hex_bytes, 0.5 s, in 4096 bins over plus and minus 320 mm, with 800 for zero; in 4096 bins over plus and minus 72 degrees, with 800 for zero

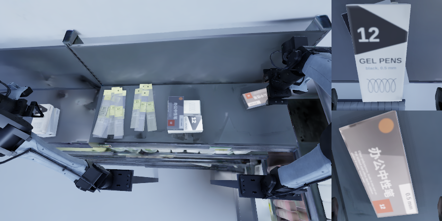R 352 627 329, 0 99 12, -4 12 -99, 96. L -648 595 256, 1 100 -2, 100 -1 -1, 97. Camera 710, -9 92 39, 99 10 0

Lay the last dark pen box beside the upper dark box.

8037D98798267E66BE03C80080080080080080001A
